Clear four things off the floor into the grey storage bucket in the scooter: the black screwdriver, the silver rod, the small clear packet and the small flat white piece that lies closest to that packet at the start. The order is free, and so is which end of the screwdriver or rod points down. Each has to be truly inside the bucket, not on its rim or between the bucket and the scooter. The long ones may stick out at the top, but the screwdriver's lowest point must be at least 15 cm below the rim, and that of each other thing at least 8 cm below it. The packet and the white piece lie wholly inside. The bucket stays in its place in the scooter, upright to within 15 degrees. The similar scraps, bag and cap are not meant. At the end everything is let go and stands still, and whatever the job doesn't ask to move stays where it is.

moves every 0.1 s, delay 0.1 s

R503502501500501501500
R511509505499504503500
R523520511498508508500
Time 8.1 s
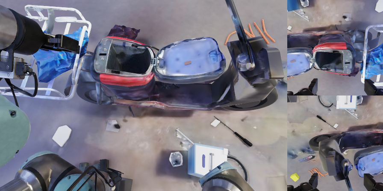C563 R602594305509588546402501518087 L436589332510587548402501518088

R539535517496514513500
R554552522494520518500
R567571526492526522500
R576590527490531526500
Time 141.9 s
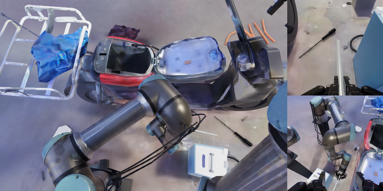C563 R583591348448581472466510593061 L558789324564576486484495401013

L490423501506503513490
L483416502508503514490
L478409503509504515490
L481429502507503512490
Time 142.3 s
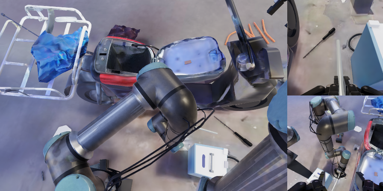C563 R583591348448581472466510593061 L556771324555583488482497402013

L475428502507504512490
L470427503507504513490
L462422504508505514490
L468437504507504511490
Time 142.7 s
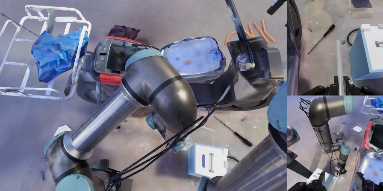C563 R583591348448581472466510593061 L551753325545589491479501402013

L464435504507505511490
L459434505508506512490
L452428507508506513490
L445424510509507514490
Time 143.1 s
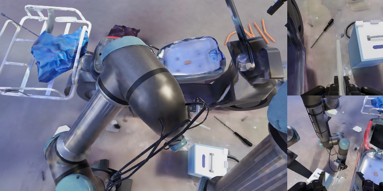C563 R583591348448581472466510593061 L542737326535593495475504403013

L455441508507506511490
L452440510507506511490
L449440512507507511490
L443434515508508512490
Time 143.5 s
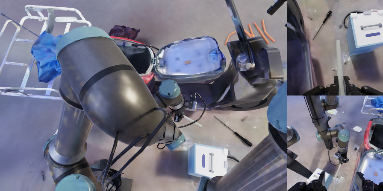C563 R583591348448581472466510593061 L530721327525597499469507405013

L454447512507506510490
L451445515507507511490
L449443517507508511490
L444436521507509512490
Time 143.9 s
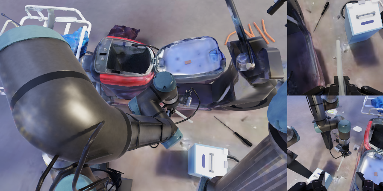C563 R583591348448581472466510593061 L519707330516599503463509408013

L455448518505507509490
L453445520505508509490
L453441524505509509490
L449435528505510510490
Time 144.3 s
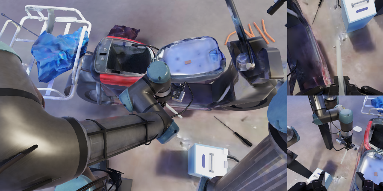C563 R583591348448581472466510593061 L507694334508599507456510411013

L459447523504508508490
L458443526504508508490
L457440528504509508490
L454433534505510509490
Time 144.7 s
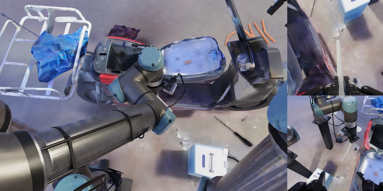C563 R583591348448581472466510593061 L496680340501600510449509415013

L463446528504508507490
L462442531504508507490
L462439534504509507490
L459433540504510508490
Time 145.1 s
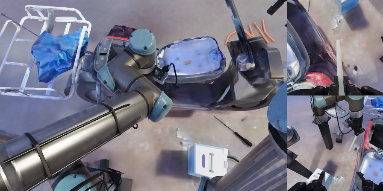C563 R583591348448581472466510593061 L486667347495599513442508419013

L467446532503508506490
L466443537503508506490
L465441540503508507490
L463437548503509507490
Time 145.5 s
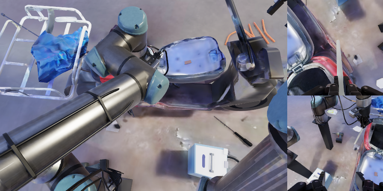C563 R583591348448581472466510593061 L478653355490598516436506424013

L470449540503508506490
L469448544503508506490
L470451546503508506490
L469451551503509506490
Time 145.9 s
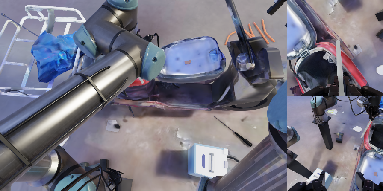C563 R583591348448581472466510593061 L470639365487597519430504429013

L471455550503508506490
L474461547502507505490
L480472535502505504490
L486481524501504503490
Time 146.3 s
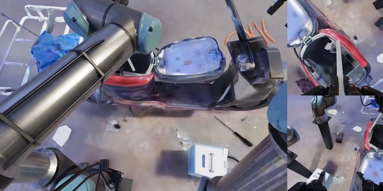C563 R583591348448581472466510593061 L463629377483596522425502434013

L491488515501502502490
L494493509
L496495507
L497496505
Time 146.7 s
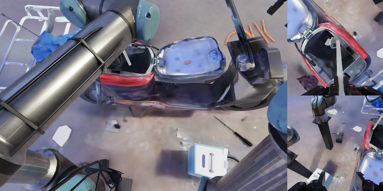C563 R583591348448581472466510593061 L460625381482596523424501435013

L497497505
L497497504
L497497504
L498497504500501501490
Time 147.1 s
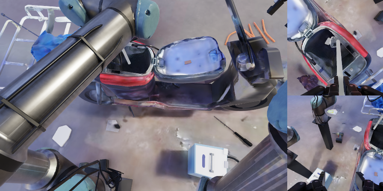C563 R583591348448581472466510593061 L460625382482596523424501435013

L498498503
L499498502
L499499501
hold
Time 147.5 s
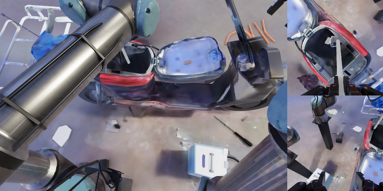C563 R583591348448581472466510593061 L459624383481595523423501436013

hold
L502509505
L511535517498502499490
L521574532495503498490
L530621544491505497490
L526608537492504497490
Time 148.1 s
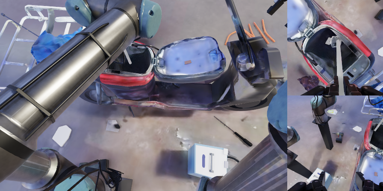C563 R583591348448581472466510593061 L462631387482596522422500437013

L526640538490506497490
L518608526492504498490
L517638525490505497490
L511607516493504497490
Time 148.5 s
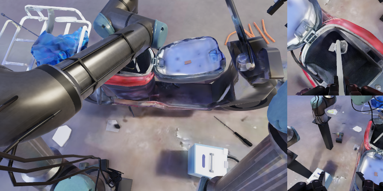C563 R583591348448581472466510593061 L468661396485598516420497441013

L510634513491505496490
L506603507493504497490
L503621502492504497490
L500621496492504497490
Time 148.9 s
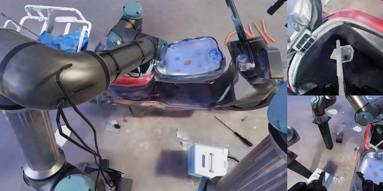C563 R583591348448581472466510593061 L470689400488599510417496444013

L499607494493504497490
L498579494495503498490
L498549495497502498490
L498527496
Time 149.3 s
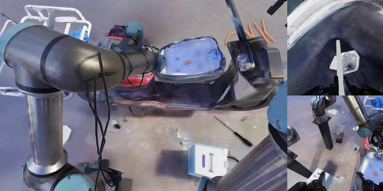C563 R583591348448581472466510593061 L470714399491599505415495447013

L499513497
L499506498
L500503498
L500502499
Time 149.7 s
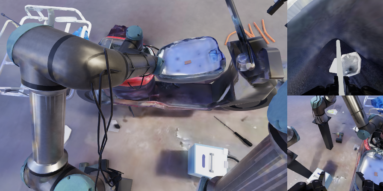C563 R583591348448581472466510593061 L470719399492600504415495448013

hold
hold
hold
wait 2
L500499500500499500531
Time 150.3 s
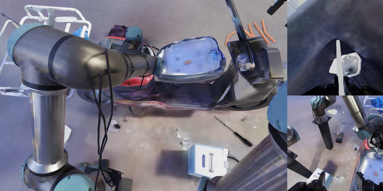C563 R583591348448581472466510593061 L470719399492600504415495447013

L500499500500499500531
L500499500500500500531
L500499500500500500531
L500499501500500500519
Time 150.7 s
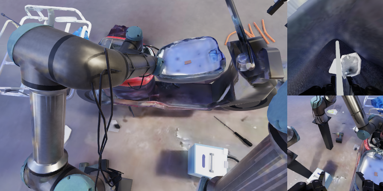C563 R583591348448581472466510593061 L470719398492600503415495447032

L500499501500500500505
hold
hold
hold
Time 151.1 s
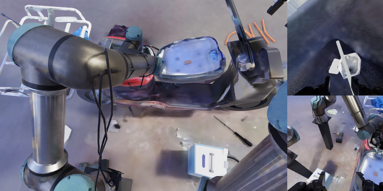C563 R583591348448581472466510593061 L470719399492600503415495447044

hold
hold
hold
hold
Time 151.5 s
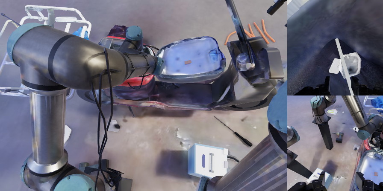C563 R583591348448581472466510593061 L470719399492600503415495447044

L498495498
L496491497
L491480495
L486470493499499500500
L479456491498498500500
L475445489498497501500
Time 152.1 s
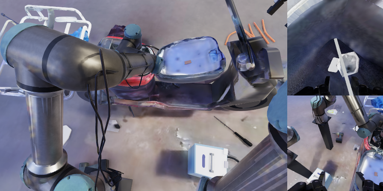C563 R583591348448581472466510593061 L468715398492600503415495447044

L470434486498496500500
L466426484499496500500
L464421481500496500500
L462418479500496500500
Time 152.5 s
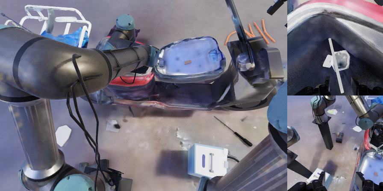C563 R583591348448581472466510593061 L462700395492600502417494445044

L471437482500497500500
L470437480500497500500
L469436478500496500500
L466431473501496499500
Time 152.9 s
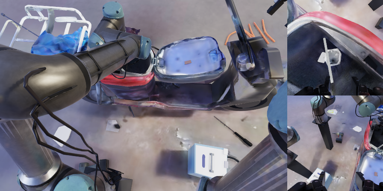C563 R583591348448581472466510593061 L454682391492600502419495442044

L463426470501495499500
L461424465501495499500
L470442472501496499500
L469442470501496499500
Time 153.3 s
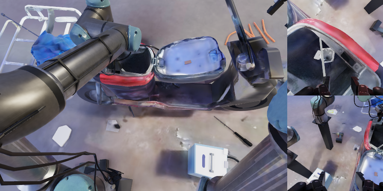C563 R583591348448581472466510593061 L446665384493600503421496439044

L468442467501496499500
L465437463501495498500
L463433457502494498500
L461431454502494498500
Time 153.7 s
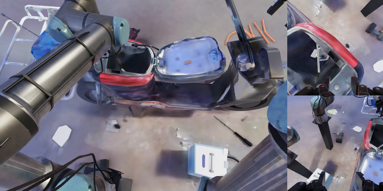C563 R583591348448581472466510593061 L439650377494600504423497436044

L470447463502495498500
L470447461502495498500
L470447459503495498500
L467442454504494498500
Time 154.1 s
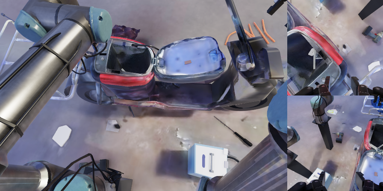C563 R583591348448581472466510593061 L431635367495600506426500433044

L465438450505494498500
L463435446506493498500
L472451458505495498500
L472450457506495498500
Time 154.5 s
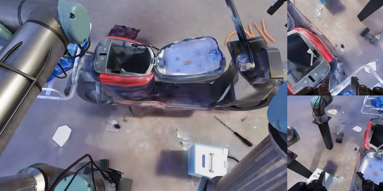C563 R583591348448581472466510593061 L423621355496599509429504430044

L473452459507495498500
L472449457508495498500
L474452460508495499500
L477456463507496499500
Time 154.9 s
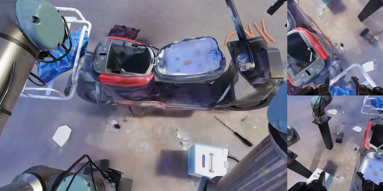C563 R583591348448581472466510593061 L417609345497599515432509427044

L482466471506496499500
L486473477505497499500
L491483485503498500500
L494490491
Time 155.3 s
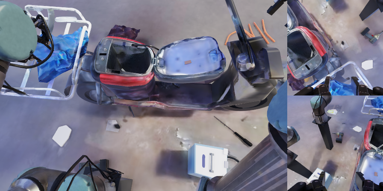C563 R583591348448581472466510593061 L412599337497598520435514426044

L497495495
L498498498
hold
hold
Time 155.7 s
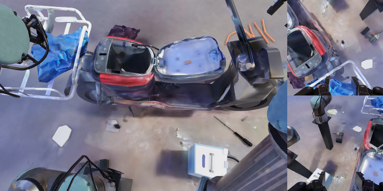C563 R583591348448581472466510593061 L411598336497598521435514425044

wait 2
R504504499
R515514497499502498500
R532529493498504495500
R552547486496506491500
R571565477495509488500
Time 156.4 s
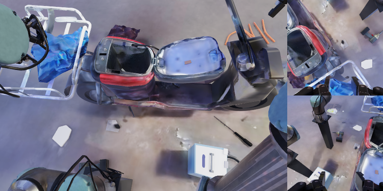C563 R586594348449582472467511594061 L411598335497598521435514425044

R586582465493511484500
R570568469494509487500
R576578458493510485500
R579586447491511484500
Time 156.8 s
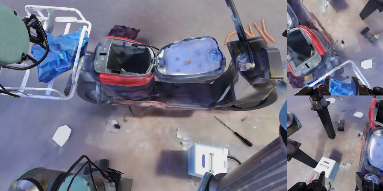C563 R604611342457586472476518595061 L411598336497598521435514425044

R563570455493509487500
R567579442492511485500
R565584430491512484500
R551567441492510487500
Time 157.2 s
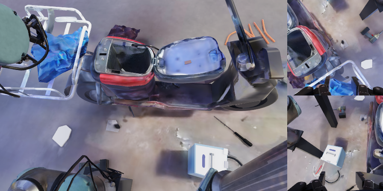C563 R621630331465589470486526595061 L411598336497598521435514425044

R550573431491511486500
R544573425491512486500
R540574418490513485500
R534570418490512485500
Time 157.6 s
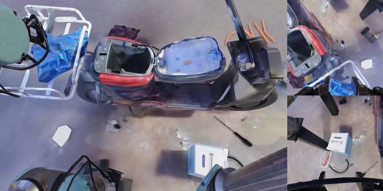C563 R634647315473590467499534594061 L411598336497598521435514425044

R525559427491511487500
R517544443493508490500
R510528462496505494500
R505516477498503496500
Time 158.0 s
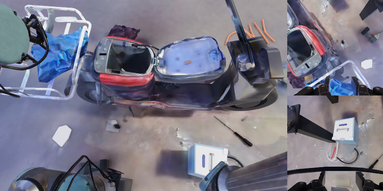C563 R642662298480591463511540591061 L411598336497598521435514425044

R503508488
R501504494
R501502497
hold
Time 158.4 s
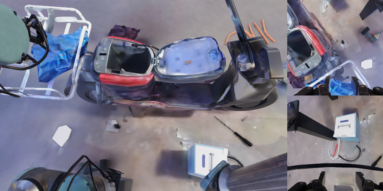C563 R643665294481591462514541590061 L411598336497598521435514425044

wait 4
R502502502
R507510507501502501500
R517523515502504501500
R528541525504506501500
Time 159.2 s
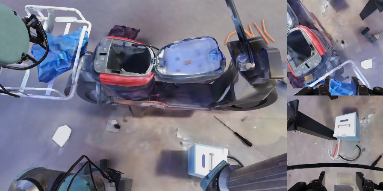C563 R643666294481591462514541590061 L411598336497598521435514425044

R540560534506509500500
R550580541508511500500
R558600546510514500500
R547583536508511501500
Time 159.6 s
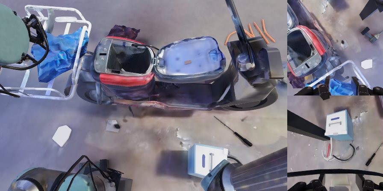C563 R652679302478592468520537591061 L411598336497598521435514425044

R550598537509513501500
R551613537510514501500
R540594529508511501500
R543614530510513501500
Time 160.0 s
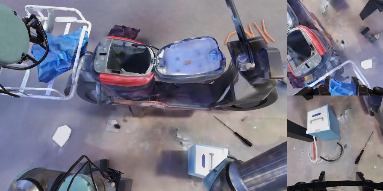C563 R664702311475594477530530591061 L411598336497598521435514425044

R542632529511515501500
R532609522509512501500
R531628521510514501500
R525643517511516501500
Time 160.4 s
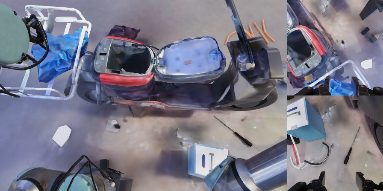C563 R673729318472595488540523589061 L411598336497598521435514425044

R518617513509513501500
R513633510511514501500
R504643505512515501500
R501615503509512501500
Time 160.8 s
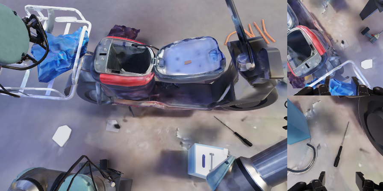C563 R678760322470595499550516585061 L411598336497598521435514425044

R493626499510513502500
R483630495511514502500
R484604495509511502500
R476610492509512501500
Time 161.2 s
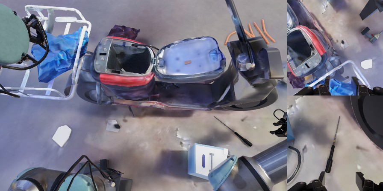C563 R678790322469595511559510580061 L411598336497598521435514425044

R469608490509512501500
R462610488510512501500
R457605487510511501500
R457592487509510502500
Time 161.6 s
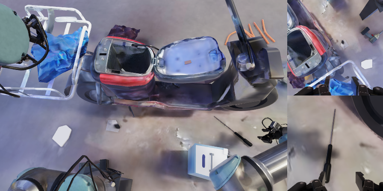C563 R672816320470593521566505575061 L411598336497598521435514425044

R461575489507508501500
R469554491505506501500
R479535494504504501500
R487520497502502501500
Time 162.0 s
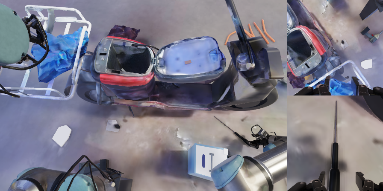C563 R663835317471591529571501570061 L411598336497598521435514425044

R492511499
R496506500
R497503500
R498502500
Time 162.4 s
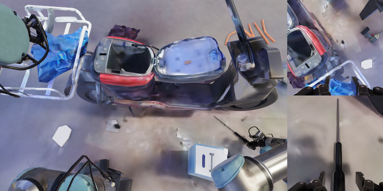C563 R661838316471591530572500569061 L411598336497598521435514425044

R498502500
hold
hold
hold
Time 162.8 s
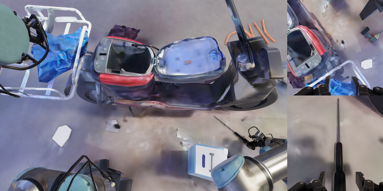C563 R660838316470591530572500569061 L411598336497598521435514425044

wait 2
R502507498
R505521495
R507529493500501500500
R506526494
R505519495
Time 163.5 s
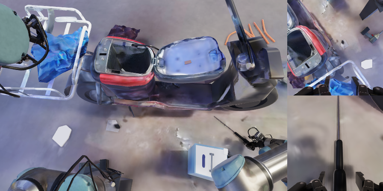C563 R661842315470591531573501569061 L411598336497598521435514425044

R503511497
R502505498
R501503499
hold
